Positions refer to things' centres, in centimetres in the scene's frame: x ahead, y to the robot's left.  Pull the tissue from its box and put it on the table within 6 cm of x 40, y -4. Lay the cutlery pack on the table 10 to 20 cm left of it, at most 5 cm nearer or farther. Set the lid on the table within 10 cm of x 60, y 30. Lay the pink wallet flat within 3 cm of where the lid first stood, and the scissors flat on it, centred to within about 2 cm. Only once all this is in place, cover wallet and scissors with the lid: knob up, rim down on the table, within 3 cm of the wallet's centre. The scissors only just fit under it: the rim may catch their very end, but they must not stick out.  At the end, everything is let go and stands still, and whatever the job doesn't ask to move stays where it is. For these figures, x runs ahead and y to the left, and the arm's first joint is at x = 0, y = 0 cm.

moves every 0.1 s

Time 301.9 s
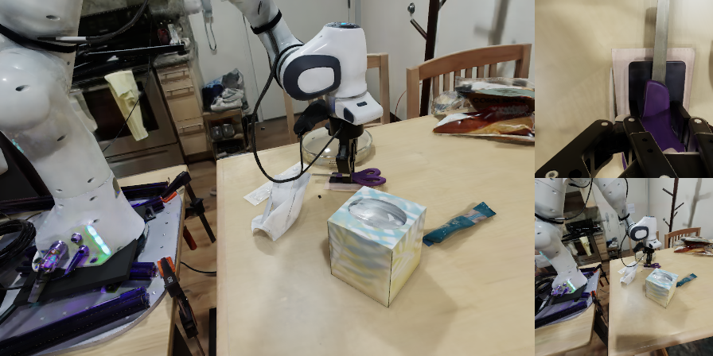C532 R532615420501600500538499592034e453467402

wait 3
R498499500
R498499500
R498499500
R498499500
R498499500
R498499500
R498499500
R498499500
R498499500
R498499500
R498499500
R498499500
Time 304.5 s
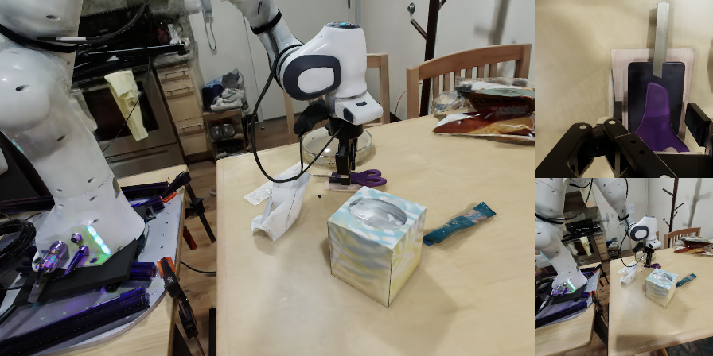C532 R531615420501600500538499592061e453467402

hold
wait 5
R500489501500500500527
R500477502500500500527
R499470507500501500524
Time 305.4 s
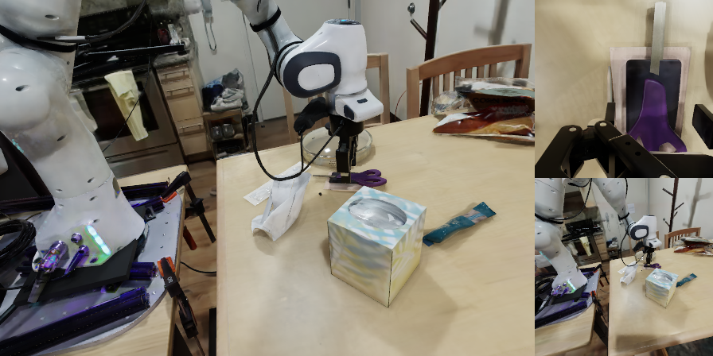C532 R532613420501600501538499593077e452465402

R498468511499501500516
R496470518499501501507
R496473524
R496476532
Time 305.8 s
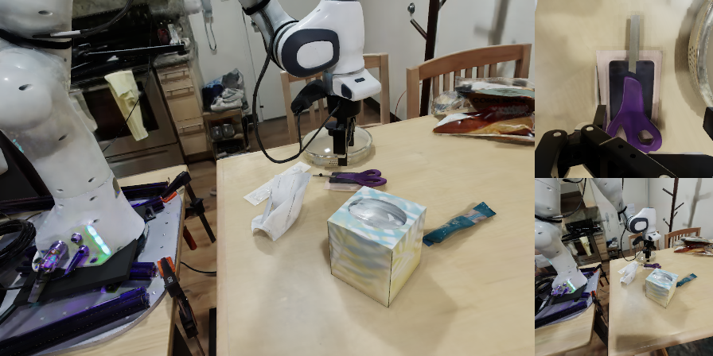C532 R531604426501600501537499593088e447461402

R498477537
R501479537
R503480540
R504482542
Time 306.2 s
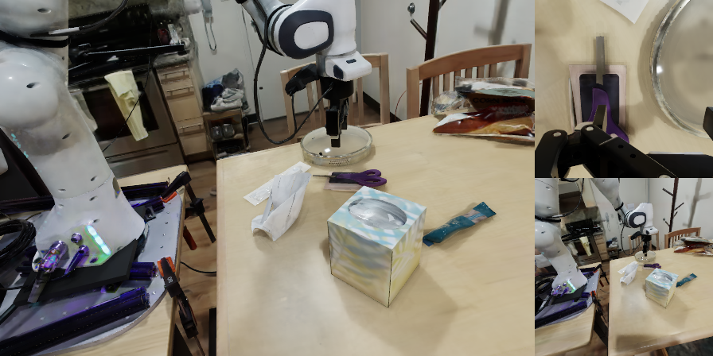C532 R530597438501600501537499593088e443459404

R505487534
R505491537
R505494538
R505496538
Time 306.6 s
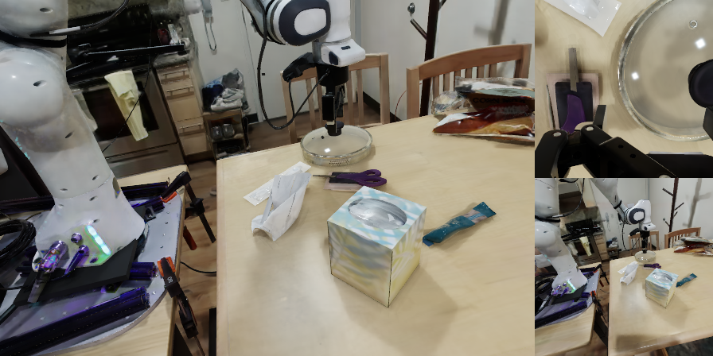C532 R529593448501600501537499593088e442459407

R506499537
R507503533
R507505529
R507506524
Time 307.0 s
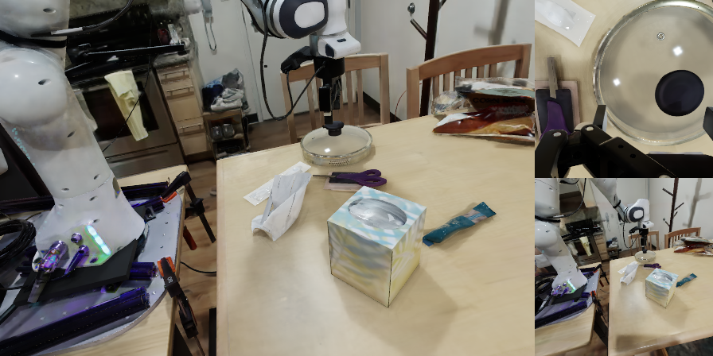C532 R529591457501600501537499593088e441460410

R507506521
R507506519
R507506517
R506506517
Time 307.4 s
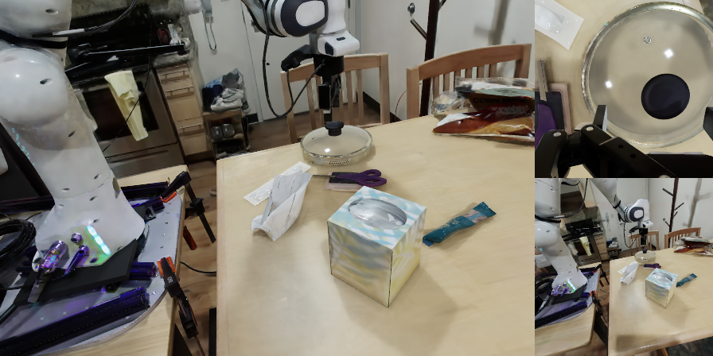C532 R529591460501600501537499593088e442461411

R506506517
R505506516
R505506513
R505506511
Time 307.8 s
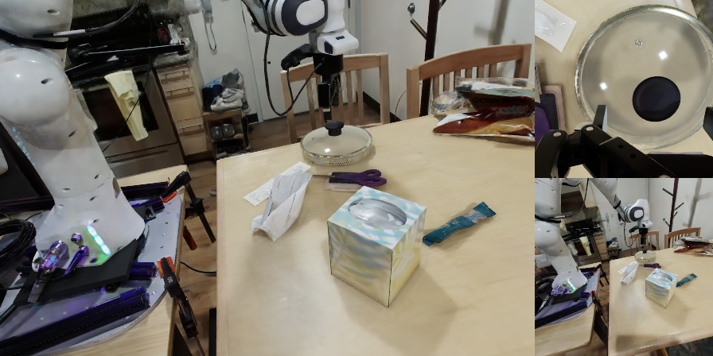C532 R530591462501600501537499593088e442462412

R505506509
R505506508
R505506507
R505506507
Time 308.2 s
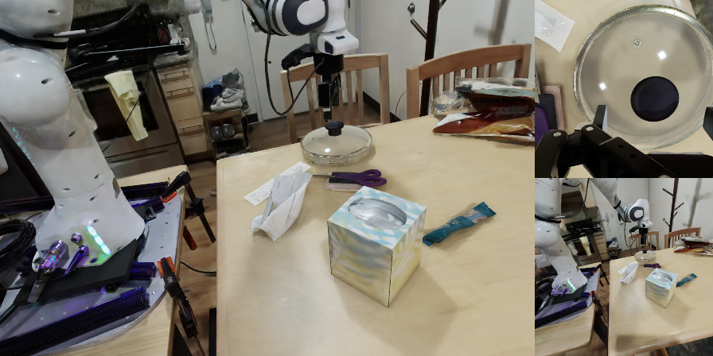C532 R530591463501600500538499593088e443462412

R505506507
R503505505
R502503503
hold
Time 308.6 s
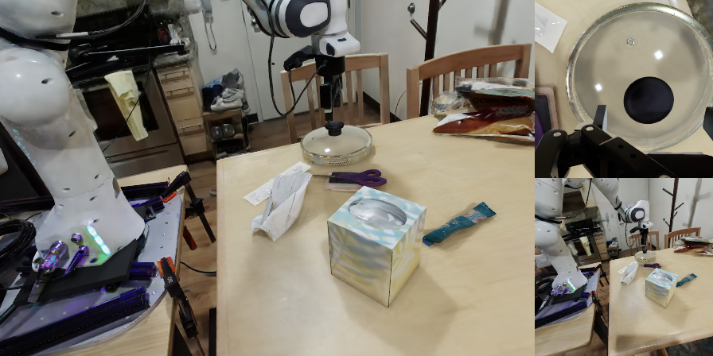C532 R531593465500600500538500592088e444464414

hold
R499498499
R499498499
R499498499
R499498498
R499498498
R499498499
R499498499
R499498499
R499498499
R499499499
R499499498
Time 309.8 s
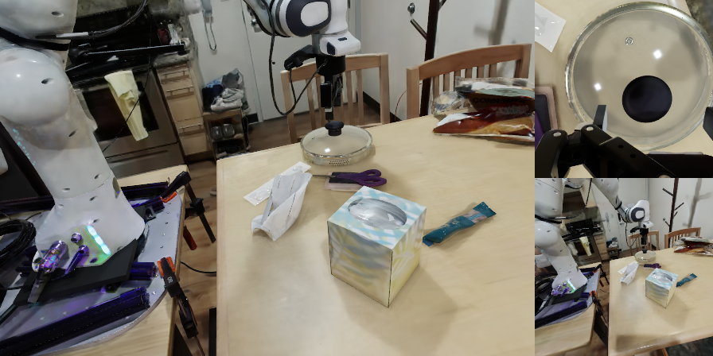C532 R531592465500600500538500592088e444464414

R499500498
R499500498
R499500498
R499503498
R499506498
R499509499
R500511500
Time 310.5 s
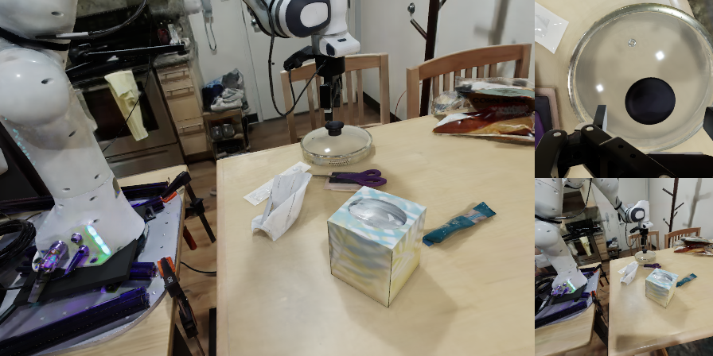C532 R530593464500600500538501592088e444464414

R501513501
R503512501
R504513502
R505515503
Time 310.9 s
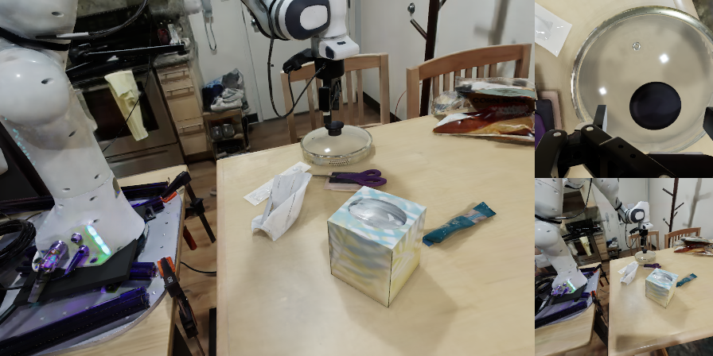C532 R529595464499600499539502592088e444465414

R506516503
R507517504
R507518505501500497500
R508515505502500497500
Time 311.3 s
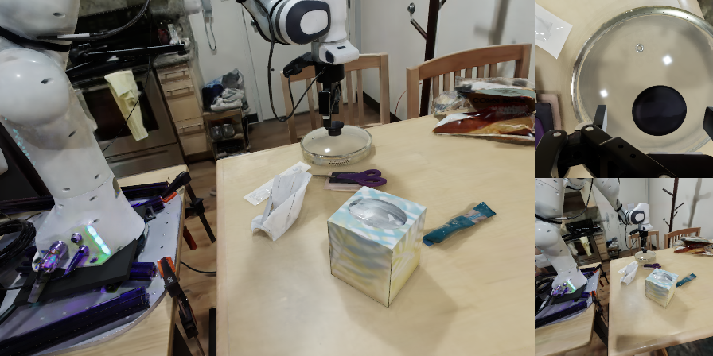C532 R529597463499600498539502592088e445466414

R508515505502500497500
R507516505
R507517505
R507518505
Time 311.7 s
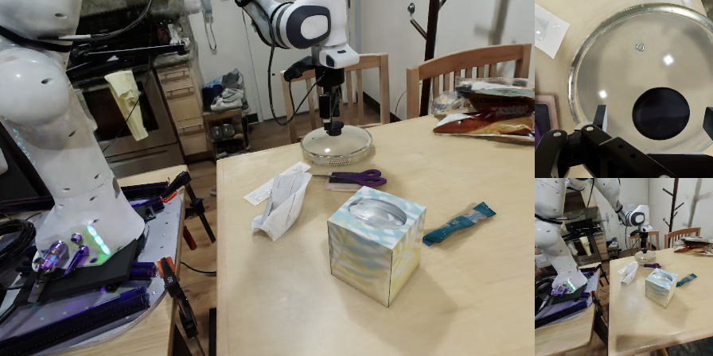C532 R529600463499600498539502592088e446467415

R507518505
R507515505
R507512506
R507509506
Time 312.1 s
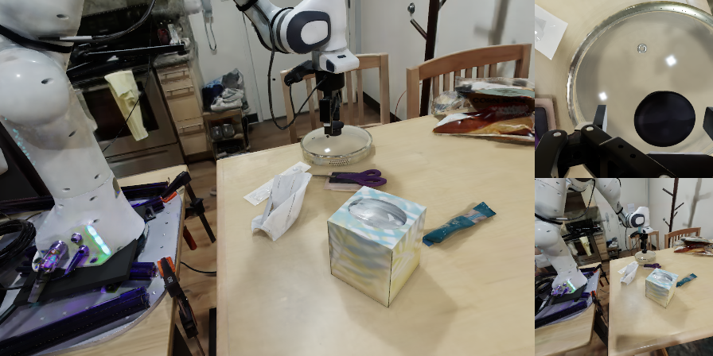C532 R529602463499600498539502592088e447468416

R507507506
R507507506
R507507506
R505507505
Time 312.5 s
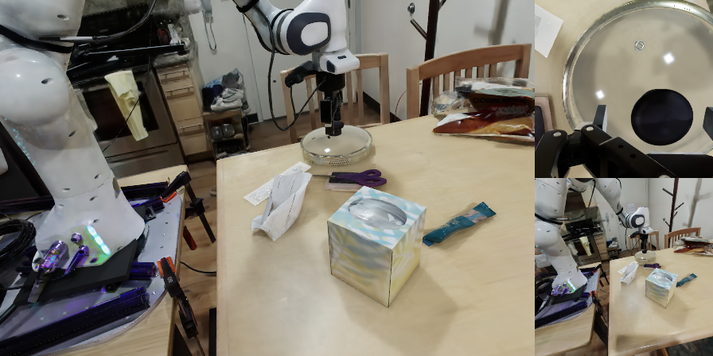C532 R530603463501600499539501592088e447468416

R503506504
R502503504
R502500503
R502499503
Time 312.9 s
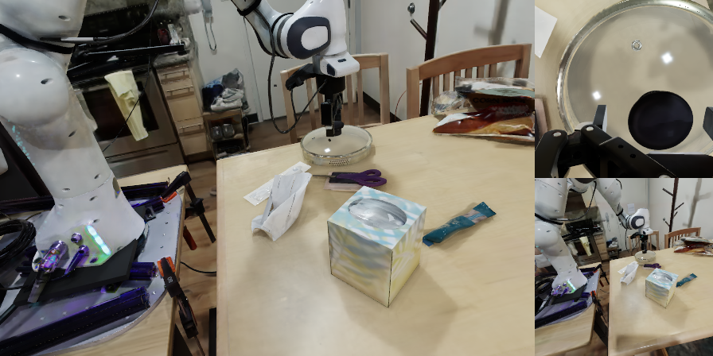C532 R531604464501600500538500592088e448469416

R501498502
hold
hold
hold
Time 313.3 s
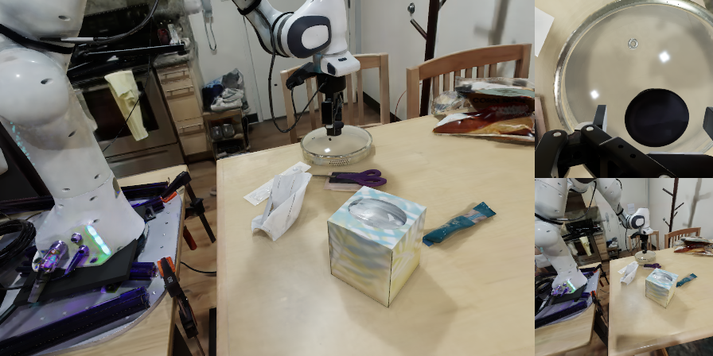C532 R531604464502600500539499592088e448469416

R499500500500500501460
R499500500500499501460
R499500499499499501460
R499500499499499501460
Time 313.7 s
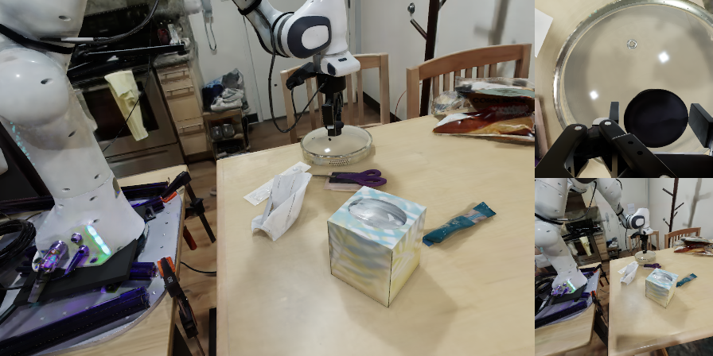C532 R531604465501600500539499592062e448469416

R499500499499499501460
R499500499499500501460
R499500499499500501460
R499500499500500500460
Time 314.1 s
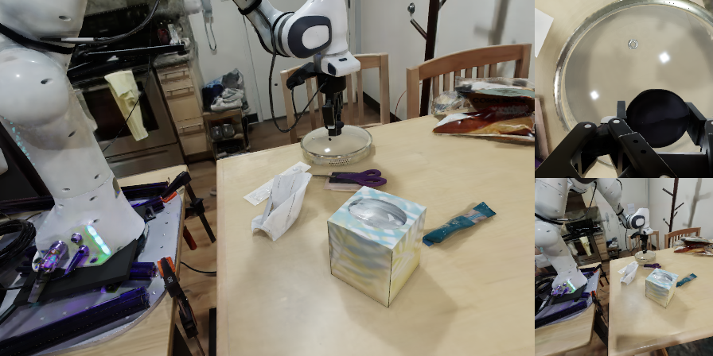C532 R531604465501600500539499592056e448469416

R499500499500500500460
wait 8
R499488498
R499476497
R499471492
R500467488
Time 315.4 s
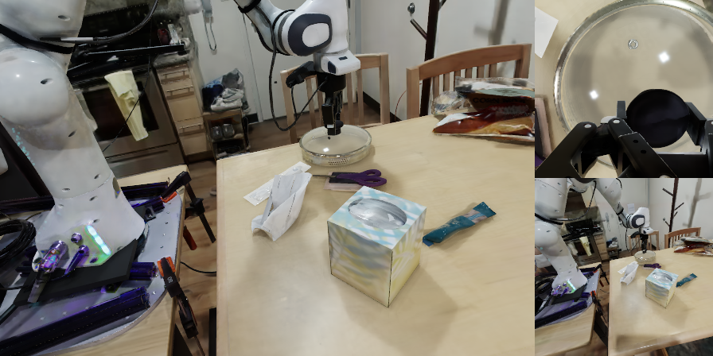C532 R531602464500600500538500592056e448468416

R501468480
R500472472
R499477461
R498481454
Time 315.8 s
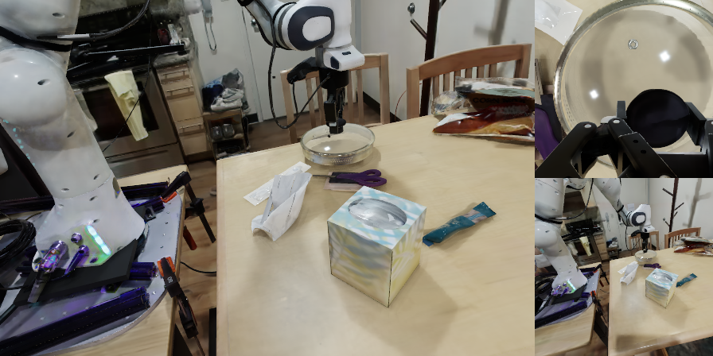C532 R531599456499600499538501592056e446465412

R498483456
R498484456
R499484456501500497490
R500484461502500496490
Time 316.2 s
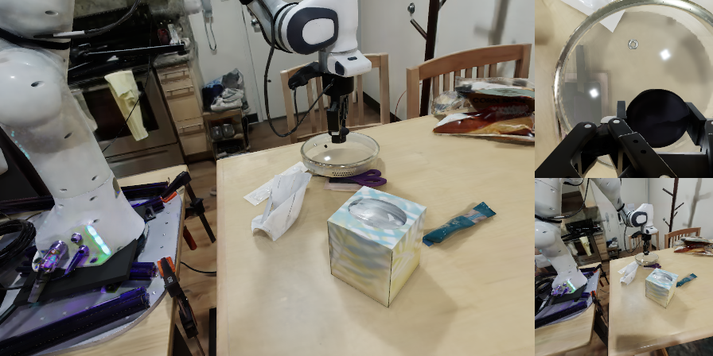C532 R530599442497600498538503592056e446462407

R501484460502501496490
R501484462502501496490
R502484465502501495490
R502484474502500495490
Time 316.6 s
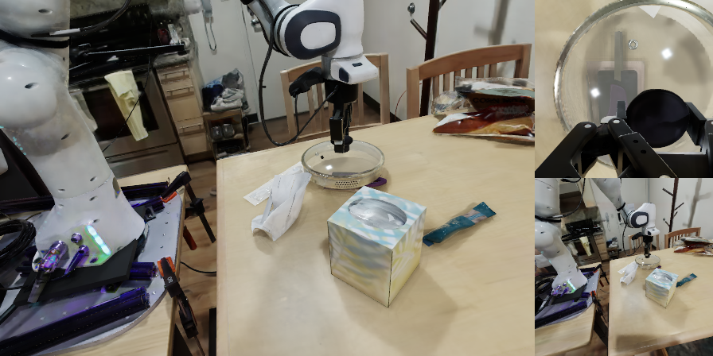C532 R530599430497600498538503592056e445460403

R502485479502500495490
R503485483502500495490
R503486485502501495490
R504486487502501495490
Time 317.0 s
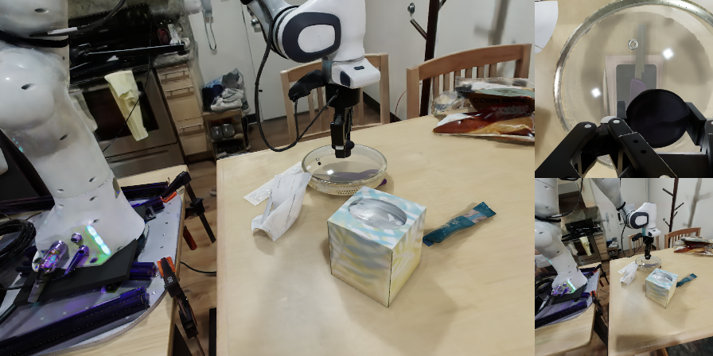C532 R530599424497600498538503592056e444459401

R504487488502501496490
R504487490502500496490
R505489492502500496490
R505491493501501495490
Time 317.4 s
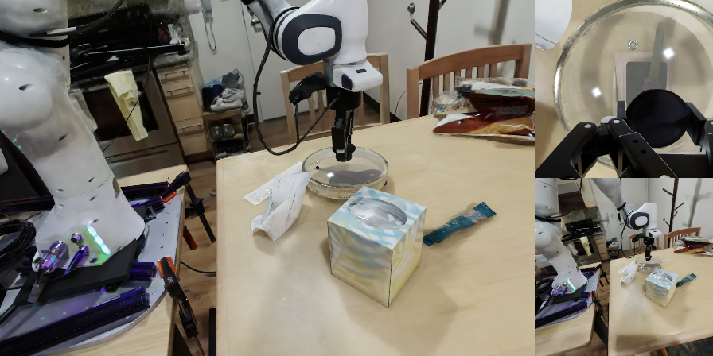C532 R529600421497600499538502592056e444458399

R505492495501501495490
R505491497501501495490
R505490498501501495490
R506489499501501496490
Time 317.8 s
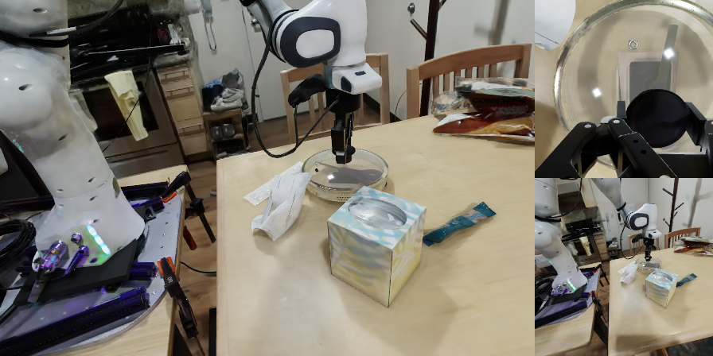C532 R529600420497600499538502592056e445458399

R506489499501501496490
R506489499501501496490
R506489499501501496490
R505489499501500496490
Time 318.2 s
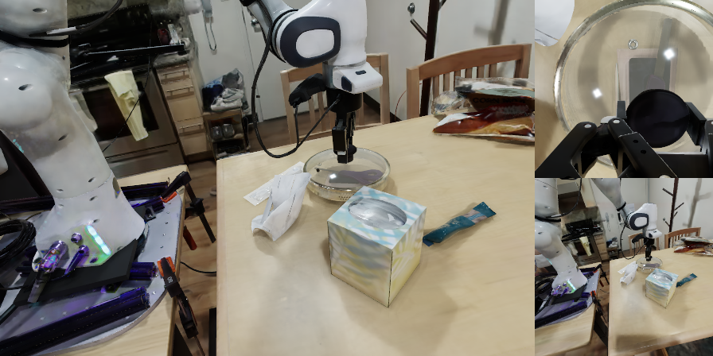C532 R530600420499600499539501592056e444458399

R503490500501500497490
R500493500
R499496500
hold
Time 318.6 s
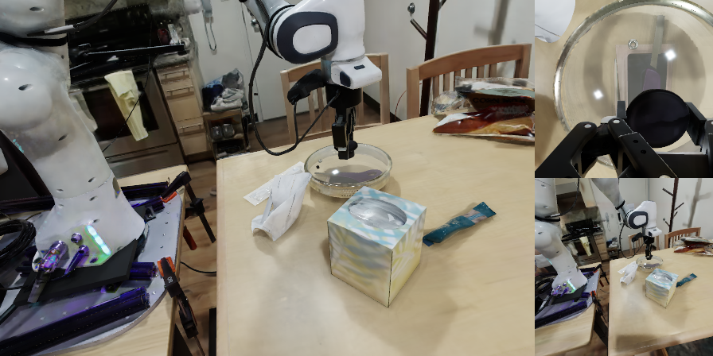C532 R530597420501600500539500592056e443457398

hold
R501502500
R501502501
R502501501
R502501501
R504502502
R506503504
R507504504
R507507505
R507510505
R507511505
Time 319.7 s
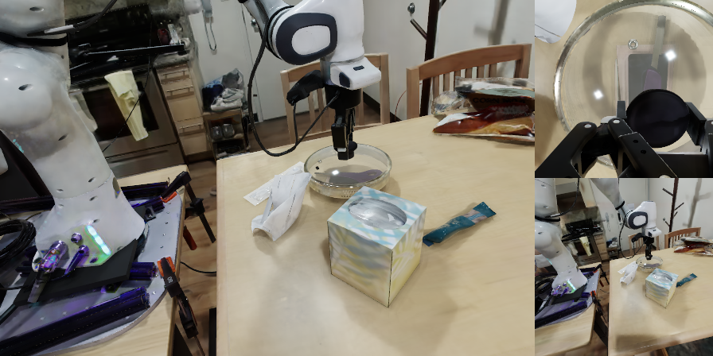C532 R530598419501600500539500592056e443457398

R507513505
R507513505
R507514505
R506513506
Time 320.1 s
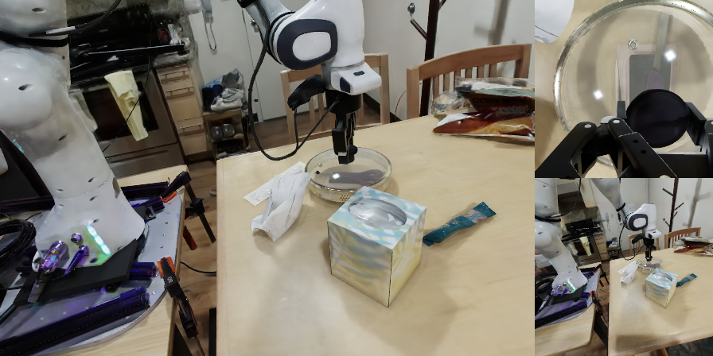C532 R530600419501600500539500592056e444458399

R506513506
R506513506
R506514506
R506513507
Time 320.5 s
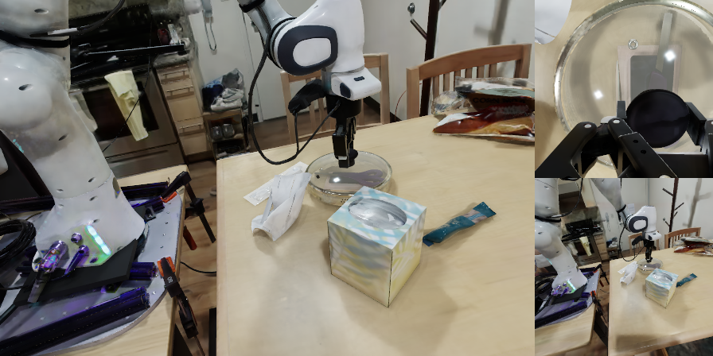C532 R530603419501600499539500592056e445459400

R506512507
R506510507
R506509507
R505510506
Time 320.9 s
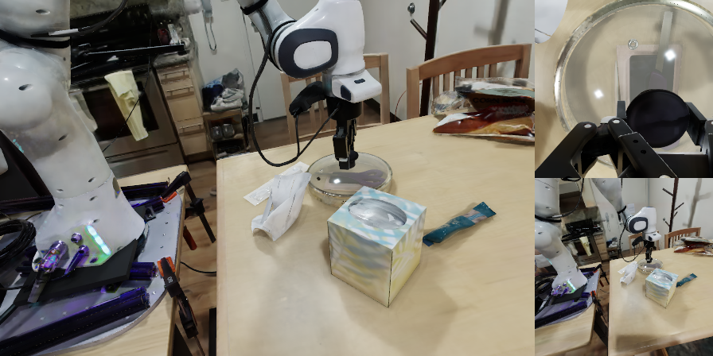C532 R531604419502600500539500592056e446460400

R505510506
R504511506
R504512506
R504513506
R504514506
R504514506
R503514506
R503514505
R503514506
R503514506
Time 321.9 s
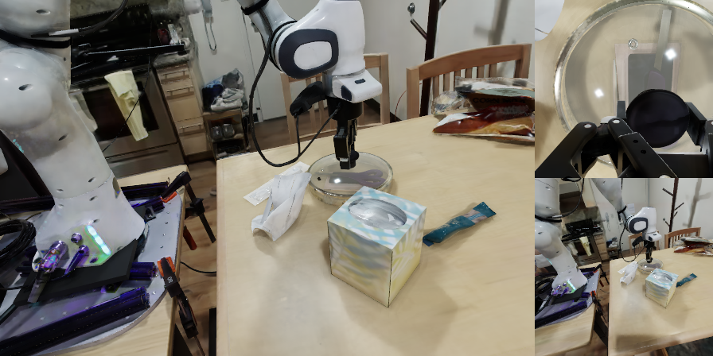C532 R531604420502600500538499592056e446460400

R500500500500500500490
R500500500
hold
hold
R499500500500500500533
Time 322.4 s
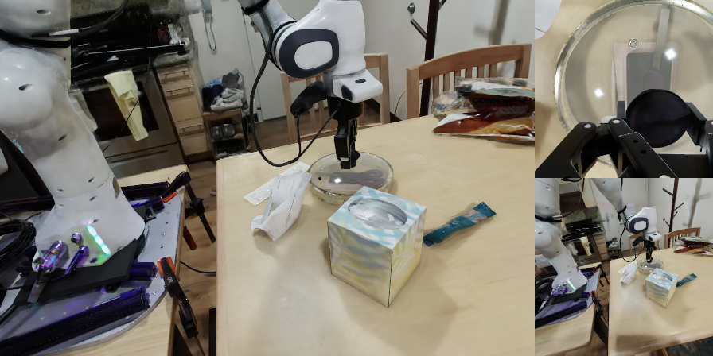C532 R532604420502600500538499592056e446460400

R499500500500500500533
R499500500500500500533
R499500499500500500525
R499500498500500500517
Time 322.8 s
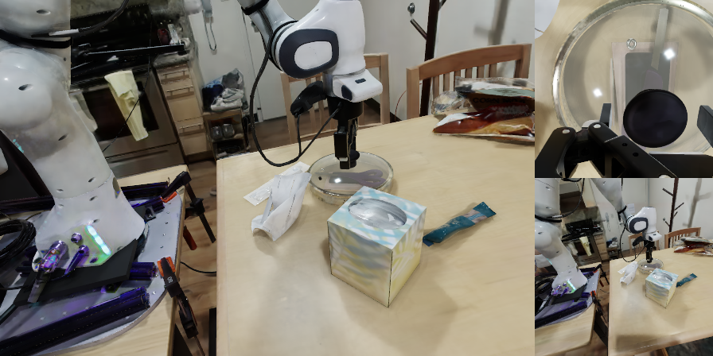C532 R532604420502600500538499592084e447460400

R499500498500500500508
R499500498
hold
hold
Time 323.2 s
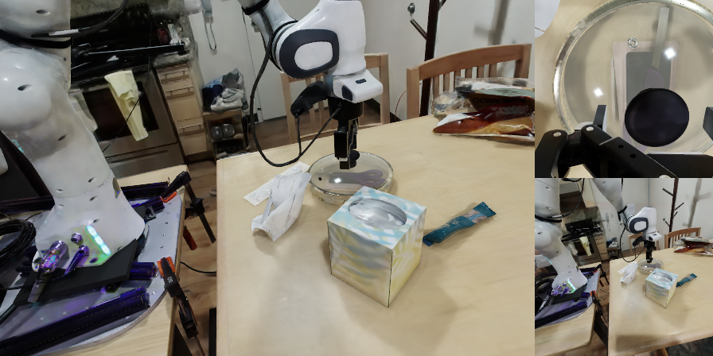C532 R532604420502600500539499592088e446460400

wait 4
R498479499
R499458499
R498438499
R494425498
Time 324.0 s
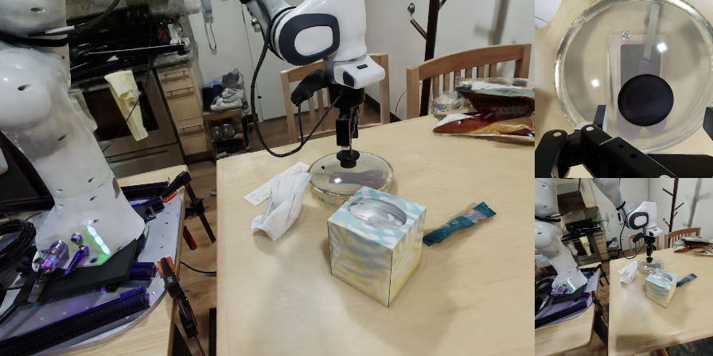C532 R534595421504600501537497593088e443457398

R492442496499502502500
R491464495499502503500
R490486495498503503500
R491499495498503503500
